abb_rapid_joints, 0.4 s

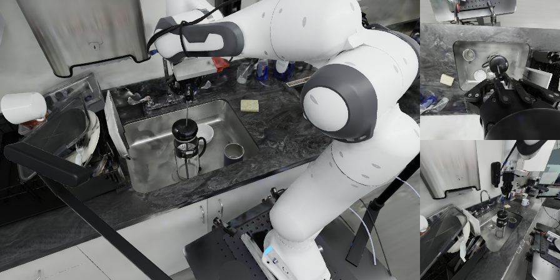R joints 13 -11 -2 -122 2 111 15, 485 102 284, 0 0 -100, 12 99 0, 21. Camera -167 375 863, 58 -32 -75, -48 -88 0
MoveAbsJ [12.7,-10.6,-1.5,-122.1,2.2,110.9,14.9], vmax, fine, tool0;
g_MoveTo 21.0;

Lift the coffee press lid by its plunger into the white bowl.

MoveAbsJ [12.6,-10.4,-1.6,-121.4,1.9,110.4,14.9], vmax, fine, tool0;
g_MoveTo 0.1;
